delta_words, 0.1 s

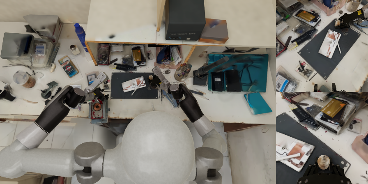R 95 1148 469, -52 61 60, 75 -1 66, 27. L -199 1031 324, 39 85 36, 69 0 -73, 39. Camera 1168, 0 95 31, 100 0 0

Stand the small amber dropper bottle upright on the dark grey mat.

R up 1 tipaway 0 open 20 L up 1 away 1 tipaway 0 open 1
